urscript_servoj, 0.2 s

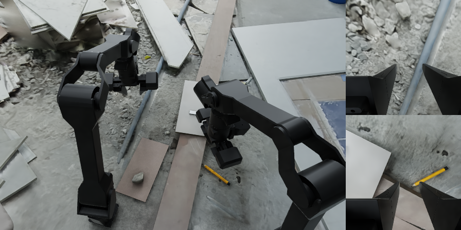R joints 39 103 75 -63 1 96, 252 -28 69, 1 -2 -100, -84 -55 1, 35. L joints 8 113 86 -53 -1 -9, 403 293 55, 16 5 -99, 31 -95 0, 46. Camera -117 -5 716, 57 16 -81, 27 -96 0
servoj([0.6822, 1.8024, 1.3174, -1.0941, 0.0204, 1.6725]) # right
rq_move(153) # right
servoj([0.1481, 1.9798, 1.4942, -0.9222, -0.0192, -0.1614]) # left
rq_move(118) # left

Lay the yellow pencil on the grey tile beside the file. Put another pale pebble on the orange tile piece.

servoj([0.6880, 1.7330, 1.2215, -1.0678, -0.0041, 2.0368]) # right
rq_move(154) # right
servoj([0.1822, 2.1379, 1.7360, -0.9873, 0.0004, -0.3147]) # left
